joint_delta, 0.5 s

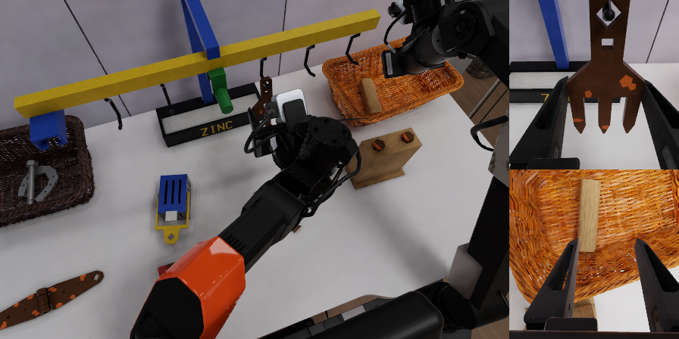R joints -5 116 -115 56 -10 2, 449 -397 159, 49 -23 -84, -20 -97 14, 44. L joints -61 136 -118 -2 59 -14, 417 -94 195, 98 0 -21, -1 -100 -1, 56. Camera 89 50 655, 43 -16 -89, -34 -94 0

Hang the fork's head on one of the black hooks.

R500500500500500500501 L509515476506493504459
